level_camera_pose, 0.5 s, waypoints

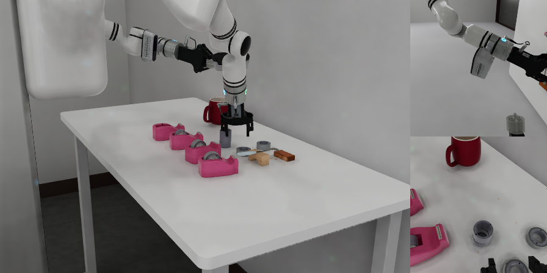R 93 370 1258, 9 83 55, 99 -4 -10, 53. L 30 194 1391, 80 17 -57, -14 98 10, 3. Camera 440, 0 29 96, 100 0 0
R523593564509583555599496490053 L507549598580517443486598510003

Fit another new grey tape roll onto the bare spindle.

R527595556505583555600500491053 L507549598580518443486598510000
